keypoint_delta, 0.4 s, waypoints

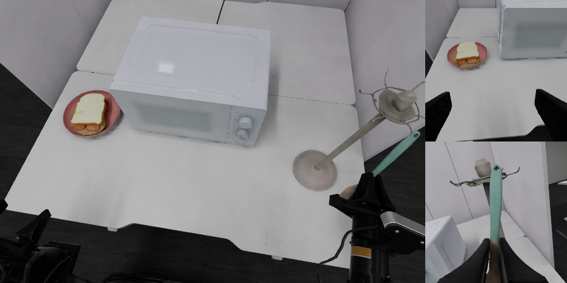R 321 458 130, 31 2 95, 91 27 -31, 11. L -410 516 79, 20 47 86, 98 -3 -21, 100. Camera 783, 0 90 43, 100 0 0

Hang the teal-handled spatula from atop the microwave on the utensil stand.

R506518507508483497487476505 L500500500
